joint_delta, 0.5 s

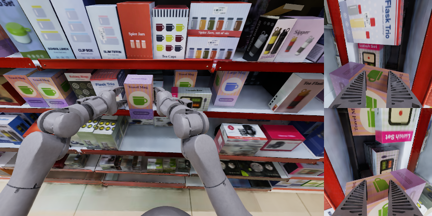R joints -54 0 -33 -126 88 15 -50, 612 61 195, 88 35 -33, -36 3 -93, 60. L joints 66 30 -9 -133 -130 -1 45, 615 218 196, 89 -29 -34, 36 -1 93, 59. Camera 69 27 585, 75 0 -66, 0 -100 0

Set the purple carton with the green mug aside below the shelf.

R460471503485519492537499 L536495521497516508460501
